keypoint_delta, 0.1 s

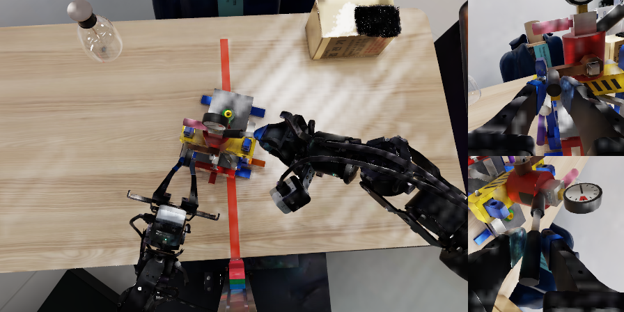R 47 513 146, -74 56 37, -47 -82 32, 13. L -81 583 120, 27 -17 95, 95 18 -24, 12. Camera 750, 1 98 22, 100 -1 0

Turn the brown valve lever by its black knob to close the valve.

R500500500506510496494490504 L500494501488497502511502496
